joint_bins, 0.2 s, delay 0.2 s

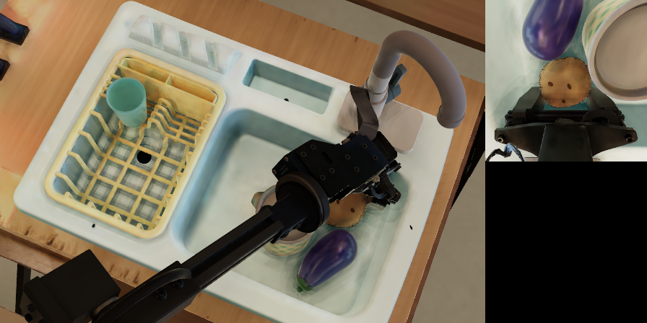R joints -30 21 0 6 55 -30, 359 -196 44, 19 -2 -98, 6 100 -1, 49. Camera 120 -164 741, 30 11 -95, 35 -94 0

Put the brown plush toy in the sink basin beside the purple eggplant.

128 127 128 128 128 127 255
